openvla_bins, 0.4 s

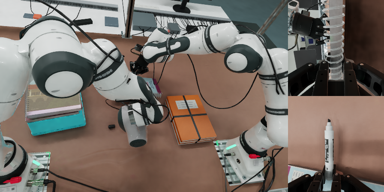R -66 -140 1169, -48 56 68, 88 26 41, 16. L -53 -20 999, -8 -60 79, -16 79 59, 22. Camera 865, 18 -60 -78

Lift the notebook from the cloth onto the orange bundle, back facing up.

131 105 135 128 128 128 0 128 128 127 128 128 129 0
